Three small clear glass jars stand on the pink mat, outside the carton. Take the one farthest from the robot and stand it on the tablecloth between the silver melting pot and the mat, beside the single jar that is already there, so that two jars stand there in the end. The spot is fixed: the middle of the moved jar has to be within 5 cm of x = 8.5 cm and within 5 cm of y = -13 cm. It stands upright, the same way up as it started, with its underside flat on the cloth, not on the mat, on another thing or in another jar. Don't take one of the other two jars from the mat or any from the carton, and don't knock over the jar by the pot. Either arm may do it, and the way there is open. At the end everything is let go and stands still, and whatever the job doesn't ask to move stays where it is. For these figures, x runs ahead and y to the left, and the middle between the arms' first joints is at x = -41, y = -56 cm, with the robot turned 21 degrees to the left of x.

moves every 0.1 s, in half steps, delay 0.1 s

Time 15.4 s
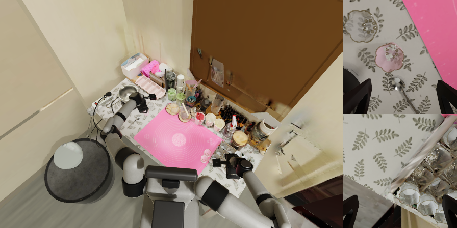C559 R579784329499600499506501600089e584690250 L454800442519598508533501406069e426725354

hold
hold
hold
hold
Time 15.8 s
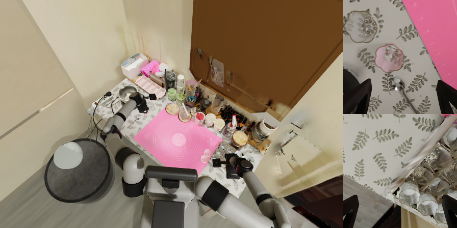C559 R579784329499600499506501600089e584690250 L454800442519598508533501406069e426725354

hold
hold
hold
hold
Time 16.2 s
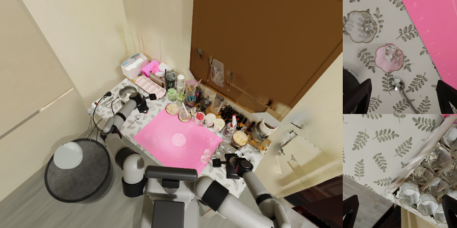C559 R579784329499600499506501600089e584690250 L454800442519598508533501406069e426725354

done
